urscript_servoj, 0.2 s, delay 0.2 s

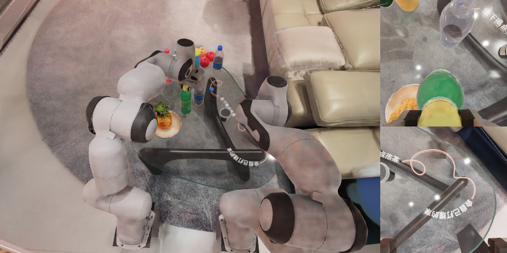R joints 6 -32 -14 -153 -9 121 85, 362 -298 309, 0 0 -100, -64 -77 0, 78. L joints -14 19 -7 -103 3 120 46, 595 35 265, -2 1 -100, -38 -92 0, 30. Camera -181 -21 1175, 51 2 -86, 4 -100 0
servoj([0.1130, -0.5617, -0.2404, -2.6676, -0.1526, 2.1175, 1.4756]) # right
rq_move(0) # right
servoj([-0.2394, 0.3284, -0.1223, -1.7974, 0.0509, 2.1009, 0.7946]) # left
rq_move(158) # left

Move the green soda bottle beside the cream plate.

servoj([-0.2713, 0.1751, -0.1615, -2.0222, 0.0317, 2.1939, 0.7586]) # left
rq_move(192) # left
